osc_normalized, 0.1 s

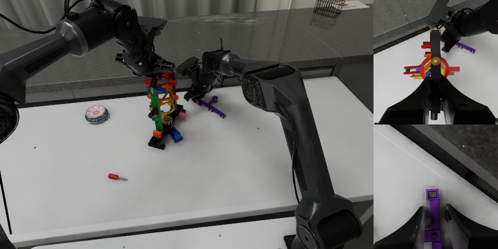R 548 -116 17, 38 14 -91, 61 -78 13, 24. L 392 9 227, 54 -27 -80, -44 -90 0, 12. Camera -172 -31 582, 72 -4 -70, -9 -99 -4

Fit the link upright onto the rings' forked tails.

[0.000, 0.000, 0.000, 0.000, 0.000, 0.000, 0.59, 0.000, 0.000, 0.000, 0.000, 0.000, 0.000, 1.00]
